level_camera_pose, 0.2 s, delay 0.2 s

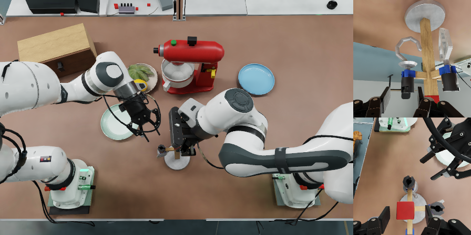R 1 764 192, -42 91 -5, -10 1 100, 60. L -101 818 231, 47 50 -73, 85 -4 52, 48. Camera 1058, -1 93 36, 100 1 0
R500691298458591495490501600060 L475705308547550427585496552048

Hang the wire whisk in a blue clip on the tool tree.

R511683303462592493488502599060 L473701310529573439596477518048
